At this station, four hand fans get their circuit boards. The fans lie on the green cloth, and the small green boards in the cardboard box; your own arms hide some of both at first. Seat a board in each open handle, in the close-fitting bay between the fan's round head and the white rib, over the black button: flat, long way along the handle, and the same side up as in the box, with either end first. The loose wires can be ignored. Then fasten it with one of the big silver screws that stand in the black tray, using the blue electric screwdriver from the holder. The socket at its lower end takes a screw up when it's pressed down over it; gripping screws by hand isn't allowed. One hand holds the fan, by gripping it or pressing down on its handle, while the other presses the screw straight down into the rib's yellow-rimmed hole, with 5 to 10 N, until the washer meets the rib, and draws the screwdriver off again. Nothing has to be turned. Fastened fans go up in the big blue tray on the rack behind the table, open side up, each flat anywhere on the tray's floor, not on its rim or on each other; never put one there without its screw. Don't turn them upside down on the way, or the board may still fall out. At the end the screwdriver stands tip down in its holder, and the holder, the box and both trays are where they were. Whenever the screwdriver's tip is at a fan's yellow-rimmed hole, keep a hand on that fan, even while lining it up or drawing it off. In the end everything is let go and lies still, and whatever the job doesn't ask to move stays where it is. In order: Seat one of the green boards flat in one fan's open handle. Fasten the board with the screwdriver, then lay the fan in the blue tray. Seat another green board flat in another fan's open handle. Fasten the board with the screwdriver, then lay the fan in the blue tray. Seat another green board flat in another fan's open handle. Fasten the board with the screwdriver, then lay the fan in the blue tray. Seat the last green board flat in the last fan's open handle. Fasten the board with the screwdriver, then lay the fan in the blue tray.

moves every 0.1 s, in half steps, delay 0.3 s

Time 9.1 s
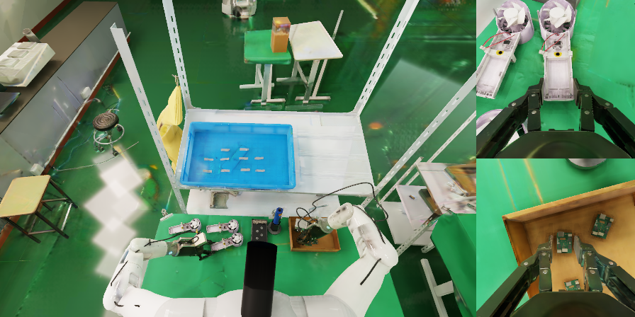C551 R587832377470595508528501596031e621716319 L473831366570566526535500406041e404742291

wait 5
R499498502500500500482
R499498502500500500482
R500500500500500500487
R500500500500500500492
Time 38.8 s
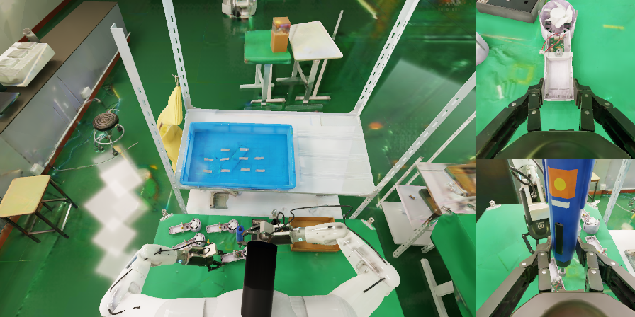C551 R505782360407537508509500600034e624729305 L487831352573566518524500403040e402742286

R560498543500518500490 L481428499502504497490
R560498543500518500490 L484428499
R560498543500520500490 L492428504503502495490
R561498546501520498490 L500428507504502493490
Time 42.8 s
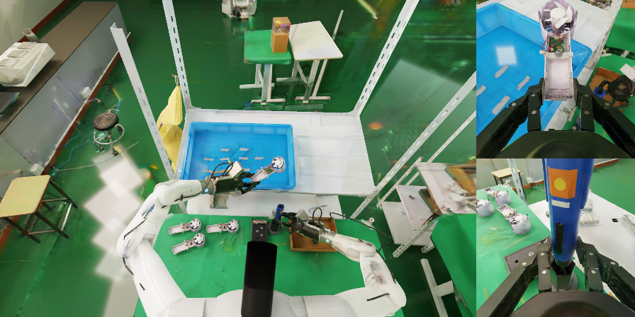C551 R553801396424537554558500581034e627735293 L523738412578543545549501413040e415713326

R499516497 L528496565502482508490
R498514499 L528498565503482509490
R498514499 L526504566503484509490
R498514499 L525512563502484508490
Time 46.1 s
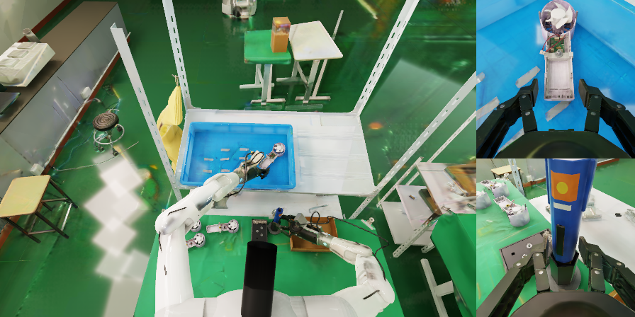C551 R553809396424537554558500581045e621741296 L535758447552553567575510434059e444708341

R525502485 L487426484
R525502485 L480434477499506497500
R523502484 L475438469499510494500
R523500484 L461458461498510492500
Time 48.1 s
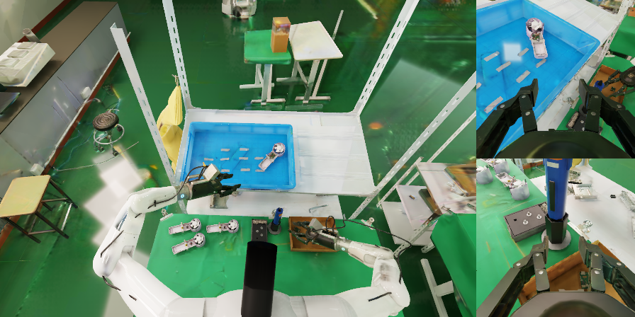C551 R573810386428547550556498583045e628732293 L499736407577540549555496417059e401712311

R525502502495496487500 L448508448499502497500
R525502505496496488500 L448512452
R524504504495498487500 L447518454498502499500
R523504501495496487500 L447526457
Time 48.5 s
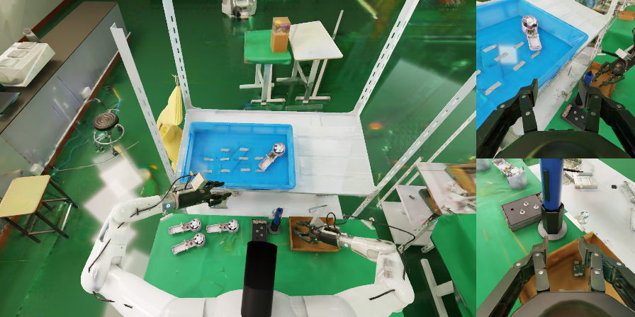C551 R577811387431555547554497584045e630728295 L489736396580538547552494415059e395713300

R527500504496496488500 L448528460
R525502502493498488500 L448536462496498502500
R523502501495498487500 L448538467495498504500
R525502505496496488500 L450542474497498505500
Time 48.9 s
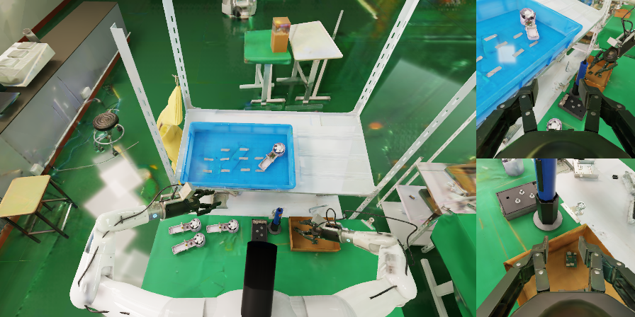C551 R582811388435562543552495586045e631724298 L478740387581537546551494414059e391713291

R527502504495496487500 L451546476497496505500
R522502503493498488500 L454550476496496507500
R519502503496496488500 L453550480497496508500
R523504501495496487500 L455550481497496508500
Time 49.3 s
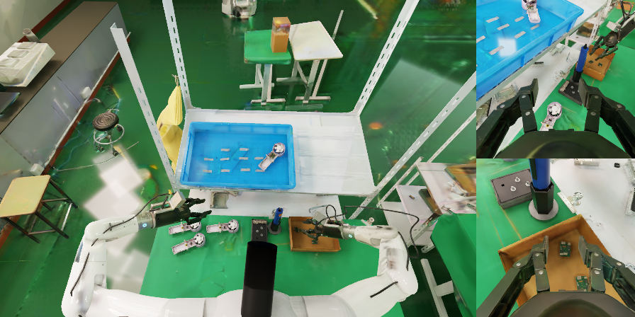C551 R587812388440569539550494587045e631720301 L468749381579541546552494415059e389712283

R522502503493496488500 L455554481494496508500
R524502504493498488500 L455554481494496508500
R522504503493498488500 L455556481496496509500
R521502502493496488500 L456556480494496508500
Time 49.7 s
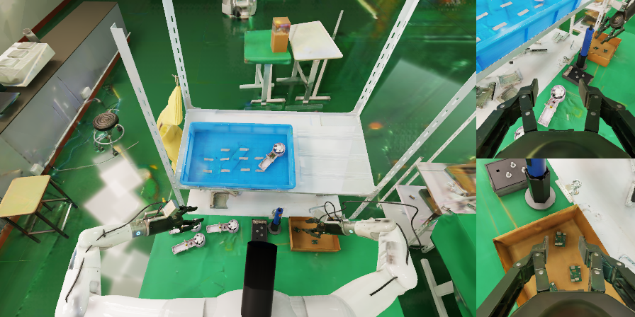C551 R591812389444575536547493588045e630717304 L460758378576545547555495416059e388711278

R522502503493496488500 L455554481496494507500
R522502503493496488500 L455554481496496507500
R521504502493498488500 L455554481494496508500
R518506502493498488500 L457554481494496508500
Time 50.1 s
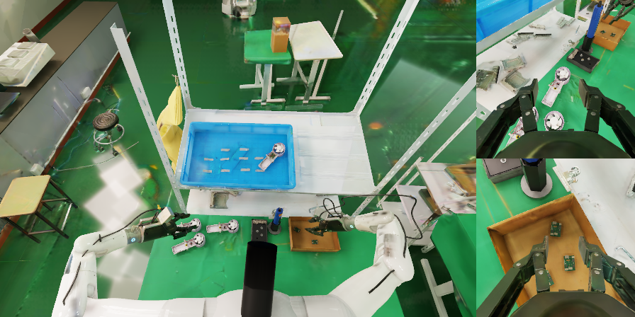C551 R596813390451581531545493589045e628714310 L450770374571552548557497418059e387710275

R519508503493496488500 L456556480494496508500
R518508502493496488500 L454554483496496507500
R515510503493498488500 L455552481496496507500
R514514500493498488500 L463556480496498507500
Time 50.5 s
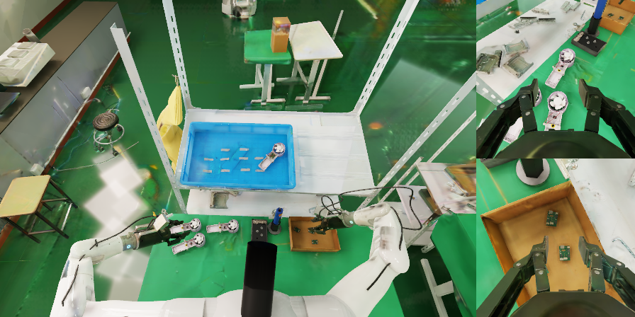C551 R600814390457587526542494590045e625711315 L441781370566557548560498420059e387709273

R513516502493498488500 L465558481496498507500
R512518501493498488500 L470562484494498506500
R509520501496498488500 L474564485495498504500
R507522500496498488500e495502504 L482568488498498503500
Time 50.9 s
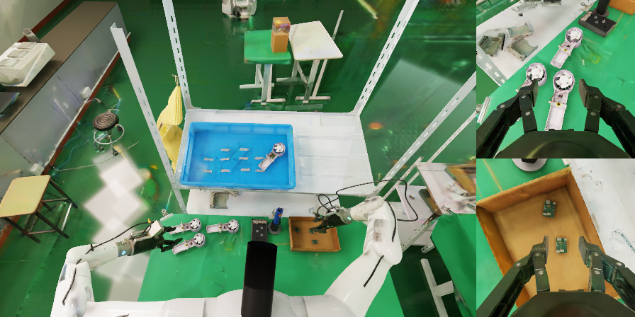C551 R603816391464591521540494591045e621709321 L431791367562562548562500421059e387710273

R507524497496498488500 L485570490496498502500
R504524498497498491500 L492566494
R500520500497498493500 L499556497
R502518497497500493500 L504544498500500500500
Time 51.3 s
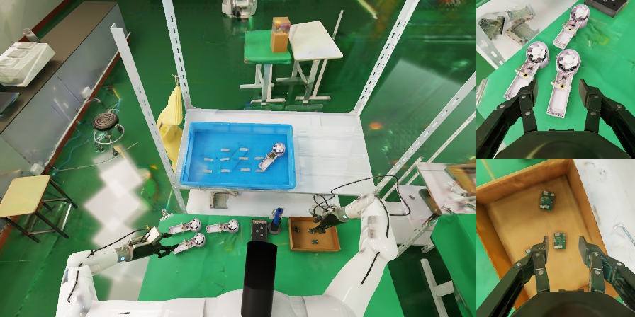C551 R605820391471594518539494592045e619709323 L425804364559566548563500422059e388715275

R502512497 L505526496e504514498
R502510497 L504520498
R508510496498500496500 L502522501
R505510496 L504526498
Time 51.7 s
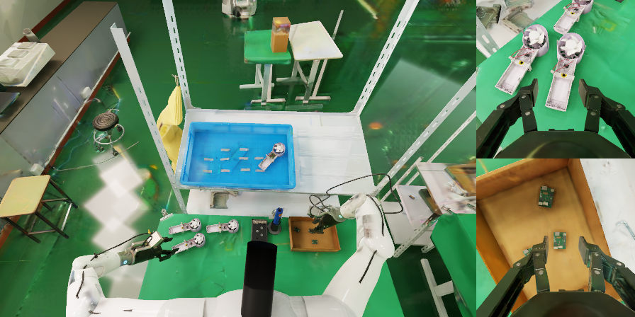C551 R604823392476596517538494592045e617710325 L424814364558566547563500422059e390721278

R500506500 L506518499
R503506499499500497500 L504514501500498500500
R501506498 L504516501
R501508498498500496500 L502514501
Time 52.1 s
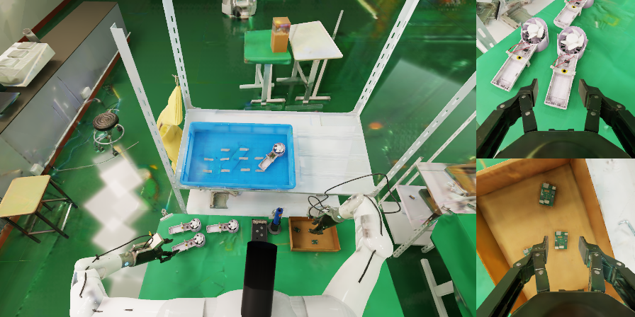C551 R605825391477596516537494593045e617711325 L424818363558566548564500423059e391724279

R502508497 L501514503
R501504498 L503506502
L504502501
L503498502
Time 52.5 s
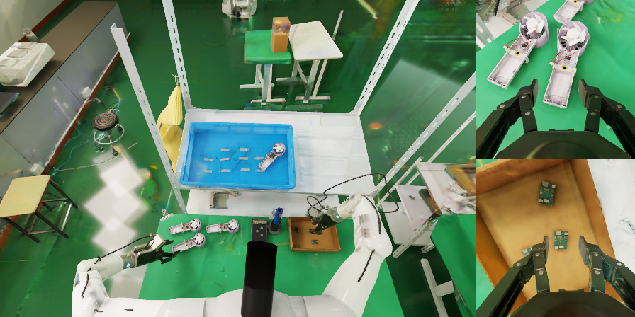C551 R605826391479597515537494593045e616711325 L424822363557567548564500424059e392725279

hold
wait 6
R500514500500502500487 L501518498500500500516
R500526500499504502487 L501534498500500500516
R497532498497506501491 L504542498500500500511
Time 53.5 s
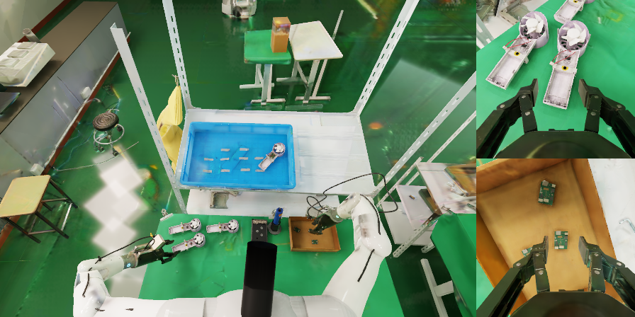C551 R605826391479597515537494593045e616711326 L424822364557566548564500423059e392727280

R492526502 L504536501
R494518501499502502500 L503524499
R497508501 L503512495
R494500501 L504508491
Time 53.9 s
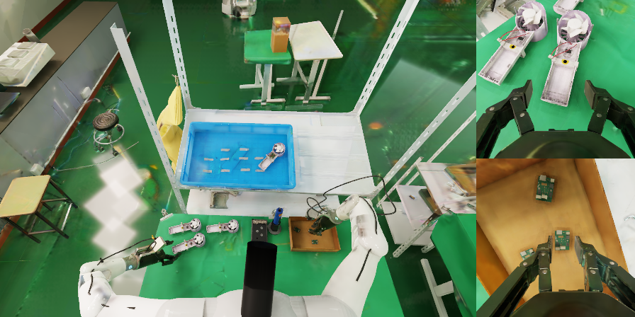C551 R606831391480597514540495591033e614713326 L424828363557567548564501423075e395731282

R492500502 L505506486
R494500501 L499500487
R494500501 L499498487
R494498501 L499500487
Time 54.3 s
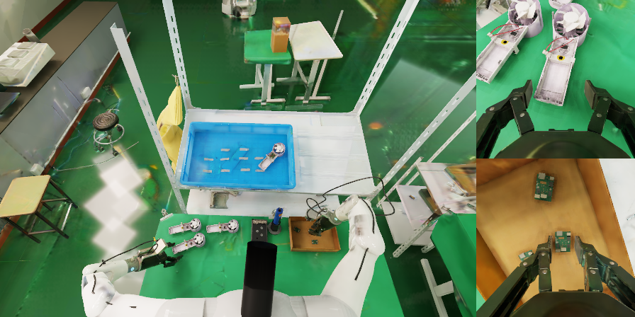C551 R606833391480597514541495591033e613714327 L426831362558566548564500423075e396733283

L500500486
L499500487
L497500493
L496500499
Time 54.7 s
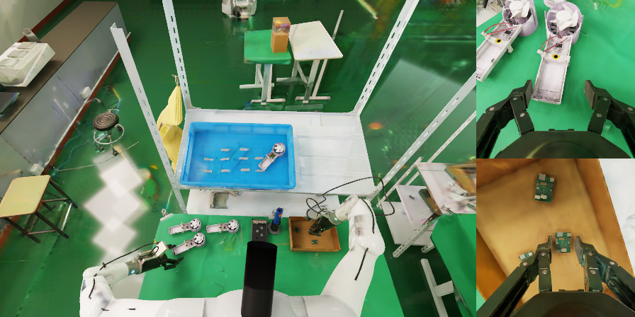C551 R605833391480597514541495591033e613714327 L427831359558566548564501423075e395732279

L494498501
L494498501
L494498501
L494498501
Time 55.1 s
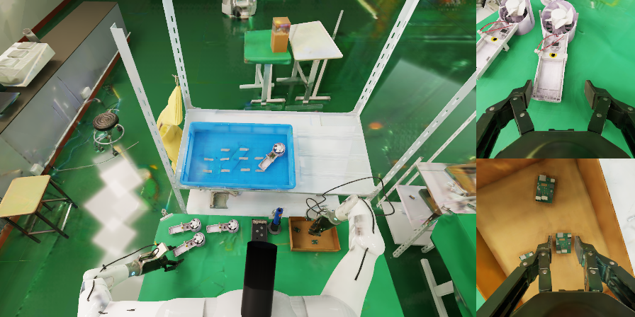C551 R605833391479597514541495591033e613714327 L427831358557566548564500423075e394731277

hold
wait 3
R502500501500500500480 L500500500500500500460
R500500500500500500480 L500500500500500500460
R500500500500500500486 L500500500500500500460
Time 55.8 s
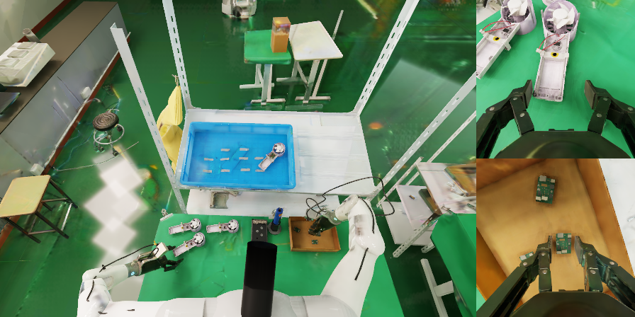C551 R605832391479597514541495591033e613714327 L427831358557566548564501423075e394731276

R501502498500500500492 L500500500500500500460
R506502499501500498492 L500500500500500500461
R503502499501500498492 L500500500500500500461
R502502497 L500500500500500500461
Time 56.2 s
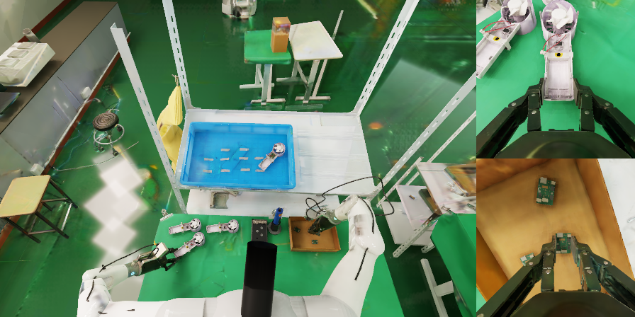C551 R604832391479597514541496591022e613714327 L427831358557566548564501423041e394731276

hold
hold
hold
hold
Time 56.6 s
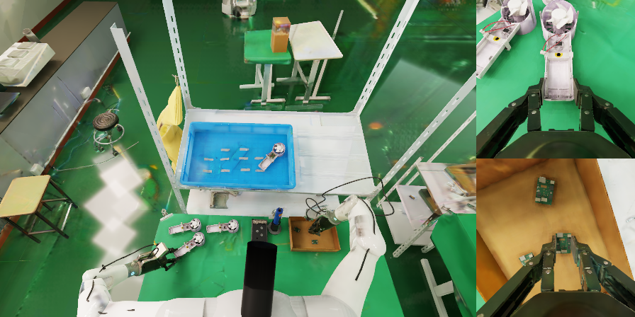C551 R605832391480597515541495591022e613714327 L427831358557566548564501423041e394731276

hold
R503472499 L504480501
R507442497497500501490 L507460500
R507424500e512458501 L521460497500506500490
R504426498 L532472495499508502490
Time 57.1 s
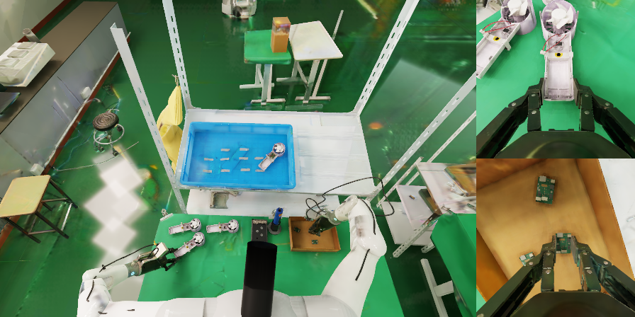C551 R605832390480597514541495591022e614713326 L427831358557566548564500423041e393730276

R489436488498494499490 L546486493499512502490
R475442480497492498490 L547496491500512500490
R453460473496488499490 L550504490500512500490
R446478469497486501490 L554502495500510500490
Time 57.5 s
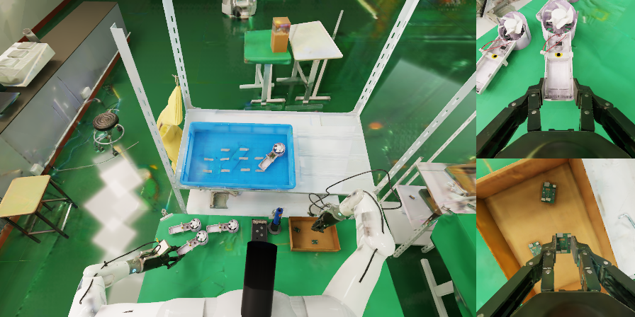C551 R606819389480597513540496591022e617707325 L433824358559566546561500421041e391724273

R441492465497486501490 L555500494500512500490
R441496465498486499490 L552500494502512501490
R440498464497486501490 L554500495502512501490
R439498466497486501490 L555502494500512500490
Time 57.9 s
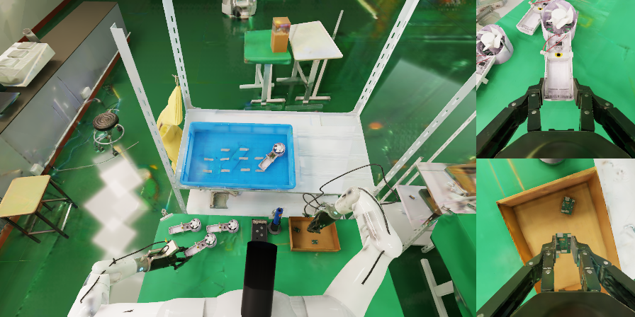C551 R596812383479597509533499594022e620703323 L442824356562567541555500417041e390724273

R439500466496486499490 L554500495500512500490
R437500465496486499490 L554500495500512500490
R436498466497486501490e490488510 L554500495501512498490
R436498469497486501490e489486512 L554502495503512499490
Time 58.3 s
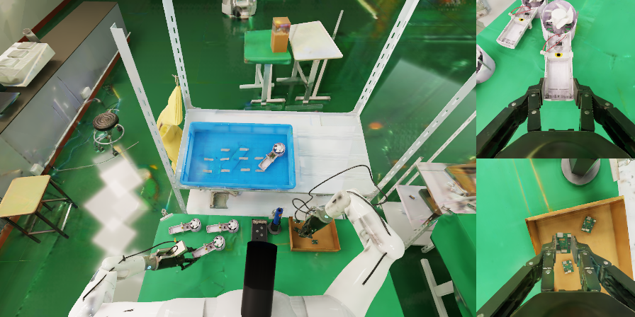C551 R584812376478598505525501597022e620703323 L453824355565567536549500413041e391724275

R433498471497486501490 L555500494500512500490
R430498472497484501490 L555500494500512500490
R430498475497484501490 L554500495502512501490
R431498477497486501490 L555500494502512501490
